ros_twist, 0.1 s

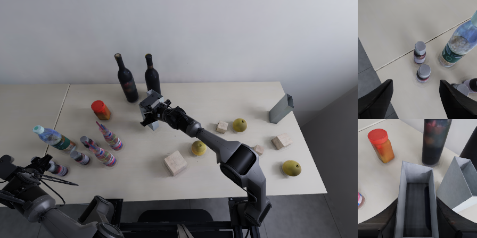R 412 128 192, 53 56 -64, 73 -68 0, 39. L 124 515 237, 34 55 -76, 85 -52 0, 64. Camera -3 9 861, 48 -3 -88, -1 -100 2

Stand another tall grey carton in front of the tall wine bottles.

right_twist: {linear: {x: 0.041, y: 0.173, z: -0.045}, angular: {x: -0.01, y: 0.03, z: 0.09}}
right_gripper: {position: 0.034}
left_twist: {linear: {x: 0.000, y: 0.000, z: 0.000}, angular: {x: 0.00, y: 0.00, z: 0.00}}
left_gripper: {position: 0.065}
